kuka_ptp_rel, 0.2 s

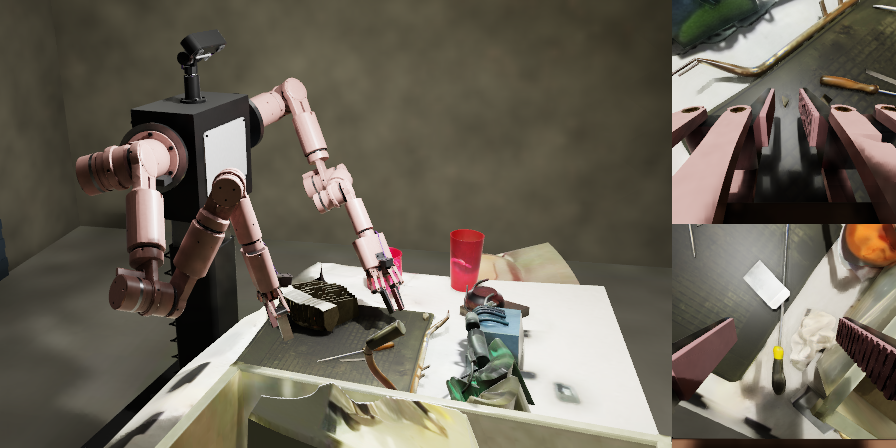R joints -72 55 122 -128 56 136 -17, 391 -432 174, 29 3 -96, 64 -75 17, 81. L joints -127 -109 148 -68 4 63 -47, 520 -36 72, 52 -38 -77, -58 -81 0, 22. Camera 940 -1614 885, -32 88 -34, 94 34 0

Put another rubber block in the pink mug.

L: PTP_REL {A1 -0.03, A2 -0.25, A3 0.00, A4 0.39, A5 0.09, A6 -0.05, A7 -0.07}
L: GRIP(21.8)
